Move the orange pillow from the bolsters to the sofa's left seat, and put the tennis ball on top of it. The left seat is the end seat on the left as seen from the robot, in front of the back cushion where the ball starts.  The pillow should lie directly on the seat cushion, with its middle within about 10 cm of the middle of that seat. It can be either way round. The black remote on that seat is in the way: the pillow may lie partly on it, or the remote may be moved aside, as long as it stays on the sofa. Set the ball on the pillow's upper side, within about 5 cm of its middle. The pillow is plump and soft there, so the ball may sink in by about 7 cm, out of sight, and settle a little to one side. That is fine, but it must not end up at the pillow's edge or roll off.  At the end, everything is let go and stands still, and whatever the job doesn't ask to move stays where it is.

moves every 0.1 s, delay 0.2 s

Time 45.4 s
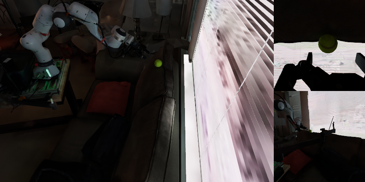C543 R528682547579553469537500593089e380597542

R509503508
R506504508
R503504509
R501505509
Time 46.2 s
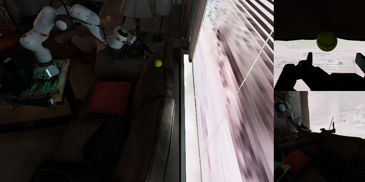C543 R532681547580553470535500594089e382600542

R498503506
R498501504
hold
R498500499
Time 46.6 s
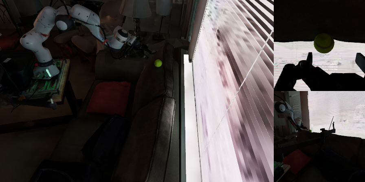C543 R532682549580553471534500594089e382601542

R499500497
R499500497
R498500497
R499500498
hold
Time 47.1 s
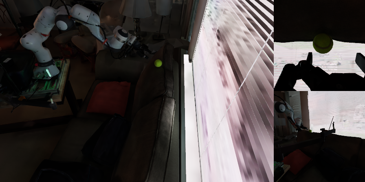C543 R532682549580553471534500594089e382601543

hold
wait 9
R510505492
R521512484501500499500
R521511485
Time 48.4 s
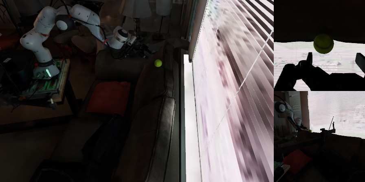C543 R532683549579553471534501594089e382601543

R531518483
R536521484
R533519487501497499500
R534519488501497499500
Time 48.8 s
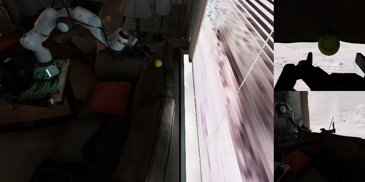C543 R535685544579553469536501593089e384605542

R533518490502497499500
R532516491502497498500
R527512493502498498500
R524511493502498498500
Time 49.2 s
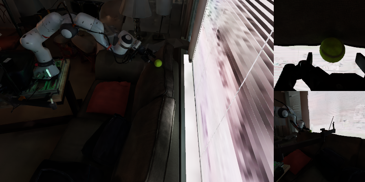C543 R542689541579554469536502593089e388615541

R522510493502498498500
R520508493502498498500
R518509492
R517509491
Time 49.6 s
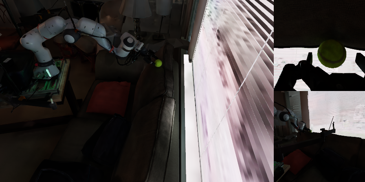C543 R546692541579553470535502594089e390623541

R517509491
R516508490
R513507490
R511505490
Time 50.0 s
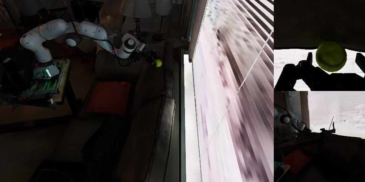C543 R549694540579553471534501594089e391629541

R508504490
R507503490
R506502491
R505503491
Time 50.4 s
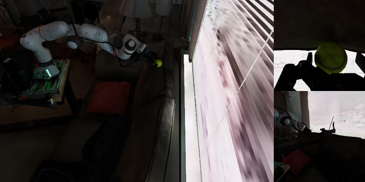C543 R551695540580553471534501594089e392633541

R504502492
R503501494
R502499497
R502498500
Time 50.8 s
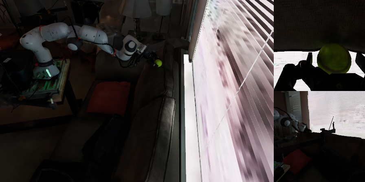C543 R552696538580553471534500594089e392635540

R501498502
R500498503
R499499502
hold
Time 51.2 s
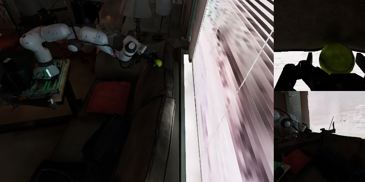C543 R553695537580553472534499594089e392637540

R499500501499500500460
R499500501499500500460
R499500501499500500460
R499500500499501500460
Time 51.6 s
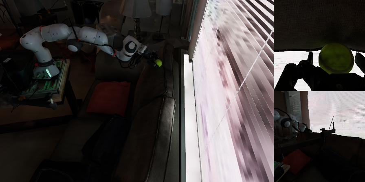C543 R553695538580553472533499594082e392637540

R499500499499501500460
R499500498499501500460
R499500498499501500460
R499500498499501500460
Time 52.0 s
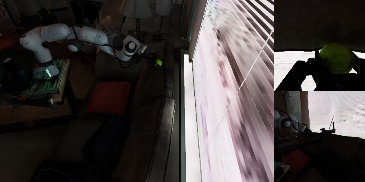C543 R553695538580553472533499594063e392637540

R499499498
R499499498
R499499498
R499499498
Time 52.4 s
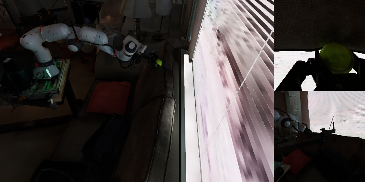C543 R553695538580552472533500594063e392637540

R494486499
R490474501
R478463505
R468455507
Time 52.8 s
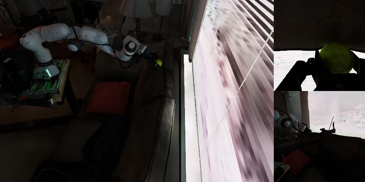C543 R552694538581552471534500594063e392635540

R456454508
R447456508501500503490
R454471506501499504490
R464486505501499504490
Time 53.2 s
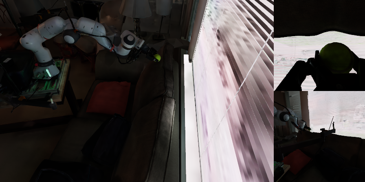C543 R548682540582549471534499594063e389620540

R475498505501499504490
R484504507501499503490
R490505509501498503490
R494502510
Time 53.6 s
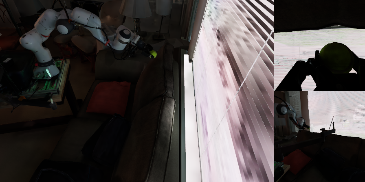C543 R540676539581551470535500594063e384605539

R497498509
R499496508
R500496506
R501498503
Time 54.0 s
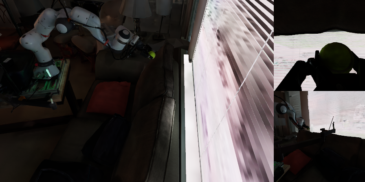C543 R538677540580552470535500594063e383604539

hold
R501502499
R501502499
R501502500
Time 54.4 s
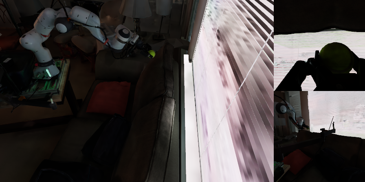C543 R538676541580552471534499594063e383603539

R502502501
R502502502
R502502501
R502502501
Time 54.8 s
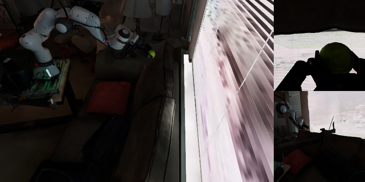C543 R537676541580553471534500594063e383603538

R502502501
R502502501
R502502500
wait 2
R502499500
R502498500
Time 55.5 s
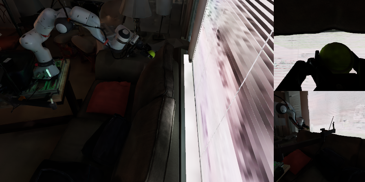C543 R537677541580553472534500594063e383603538

R502498500
R490504506498495502490
R477510513496490505490
R469514515495488507490
R459516515494487509490
R452514515492486510490
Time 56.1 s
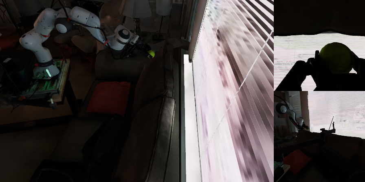C543 R536679544580555476528501596063e383603538

R451510513492487510490
R448510514492486510490
R445511515492485511490
R447510513492486510490
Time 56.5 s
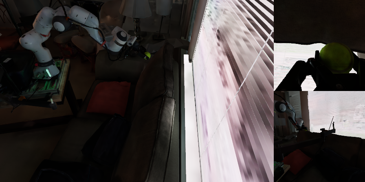C543 R528685550578560485514507599063e381600537

R445512513492486511490
R444512515492486511490
R447511514492488511490
R446512514492487511490
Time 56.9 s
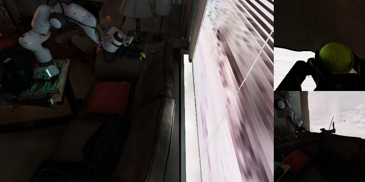C543 R517689556574567493497514599063e377595537

R445513515492486511490
R447512514493487510490
R446515514493487511490
R446516514492486511490
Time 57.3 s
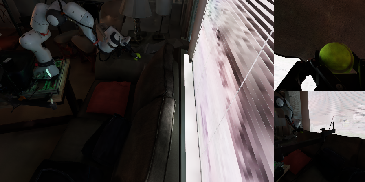C543 R506694562568573500480519596063e374591537

R449516513493487511490
R449518514492486511490
R449520515492486511490
R451520513492487510490
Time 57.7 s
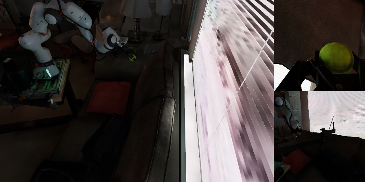C543 R496700567561579505465521591063e372588535

R451524513491487511490
R452526513490487511490
R455527513491487511490
R457530514491487511490
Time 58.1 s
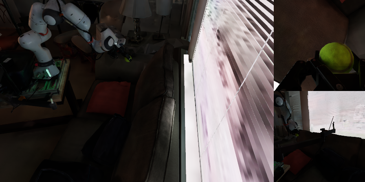C543 R486707574553585510449522583063e371588533

R458534515492487511490
R460537515492487511490
R462539516492486511490
R464540517492486511490
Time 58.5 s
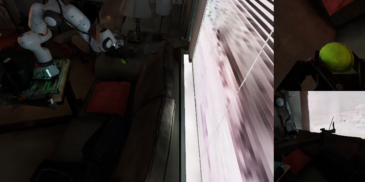C543 R476715579543589511436522574063e372589532

R465540517492486511490e511513503
R472530511494490509490e508508504
R474531512494491508490
R474533513493490508490
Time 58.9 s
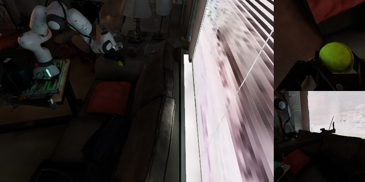C543 R467726585533594512424519562063e375593532

R473537515492488509490
R479530512493491508490
R481532513493491508490
R481534514493490508490
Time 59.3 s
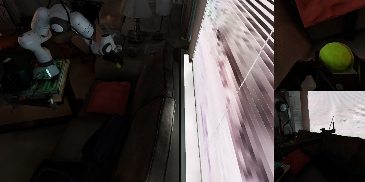C543 R461735590525596511417516553063e378597532

R479538517492488508490
R482531514493491507490
R482533515493490507490
R482534514493490507490
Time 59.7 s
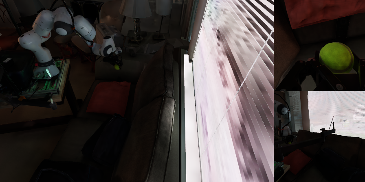C543 R455745594517598509411512543063e382603534

R480538515492488508490
R484530512494491507490
R486534511494492506490
R487537510494492506490
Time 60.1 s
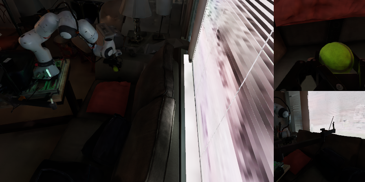C543 R450754599510599507406507533063e386610536

R487539509493492506490
R489545507494493505490
R491549505494495504490
R494543501494496502490
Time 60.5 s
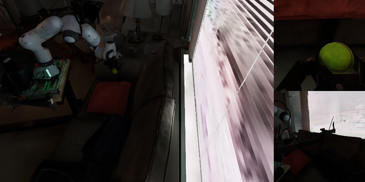C543 R446764603504600505403503525063e389618539

R497545498495497501490
R500546496495498500490
R503537496495498499490e505526519
R503539494496498499490
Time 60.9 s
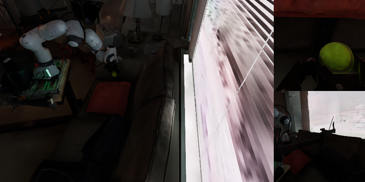C543 R444776605500600504403499522063e391628542

R502540494497498498490
R501533488497499498490
R499527482497499498490
R498518478497499498490
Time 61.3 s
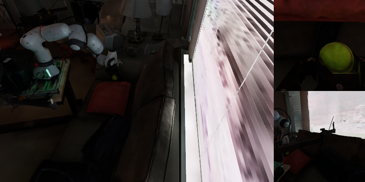C543 R444787604499600503402499522063e392636545

R498511476498498498490
R497506477498498498490
R496504479
R494503482
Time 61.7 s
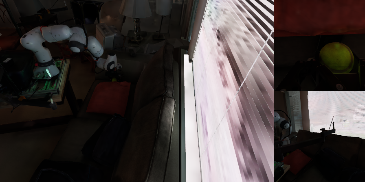C543 R443793598500600502403500522063e393640544

R493502487
R491501489
R490501489
R490501486
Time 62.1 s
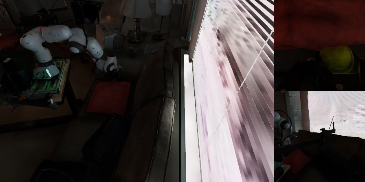C543 R444794594501600502403501522063e392641543

R489501484
R489501483
R490501485
R490500488
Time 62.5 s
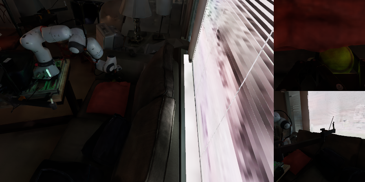C543 R444795593501600502402501522063e392641542

R491499491
R491499492
R491499492
R491499492
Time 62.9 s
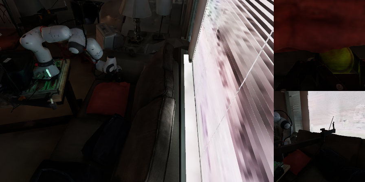C543 R444795592501600502402501522063e392641541

R492498493
R495497494
R498495496
R500494497
